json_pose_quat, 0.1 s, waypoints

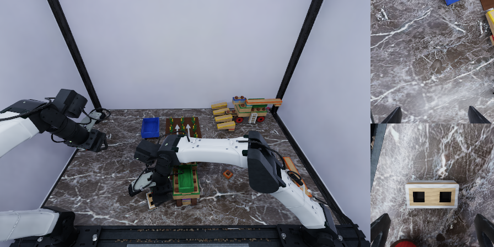R 131 125 57, -12 31 -94, 93 38 1, 86. L 241 333 203, 41 -11 -91, -26 -97 0, 71. Camera -179 3 660, 76 1 -65, 0 -100 -1
{"right": {"position": [0.131, 0.125, 0.057], "rotation": [0.140, -0.548, -0.819, -0.098], "gripper": 0.086}, "left": {"position": [0.241, 0.333, 0.203], "rotation": [0.028, 0.968, -0.126, 0.213], "gripper": 0.071}}

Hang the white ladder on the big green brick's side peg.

{"right": {"position": [0.127, 0.135, 0.027], "rotation": [0.143, -0.548, -0.818, -0.098], "gripper": 0.087}, "left": {"position": [0.241, 0.332, 0.203], "rotation": [0.027, 0.970, -0.126, 0.208], "gripper": 0.072}}
